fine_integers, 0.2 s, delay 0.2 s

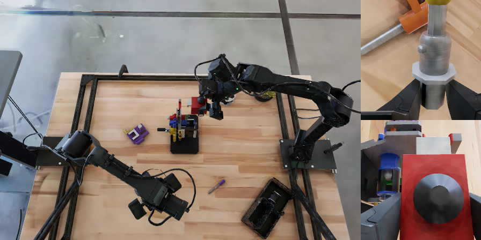R 140 -58 198, 0 60 -80, 100 0 0, 46. L -182 107 64, 9 6 -99, 60 -80 0, 18. Camera -300 14 1030, 41 1 -91, 1 -100 0
13983,-5820,19825,-18533,-18452,-6240,4593,-18228,10704,6409,-29442,-9822,-1614,1782

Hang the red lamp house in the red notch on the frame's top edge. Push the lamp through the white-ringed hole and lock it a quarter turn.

15008,-2481,19519,-18532,-18441,-6341,93,-18224,10714,6403,-29444,-9817,-1614,0
